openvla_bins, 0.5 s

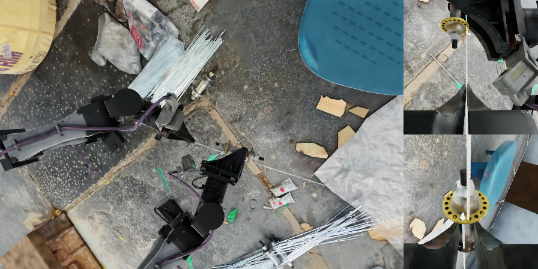R 105 46 609, 33 -92 20, -21 -28 -94, 16. L -28 14 627, 88 45 17, -39 87 -30, 1. Camera 758, -35 22 -91

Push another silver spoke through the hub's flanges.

112 123 134 128 128 128 0 128 128 128 128 128 128 0
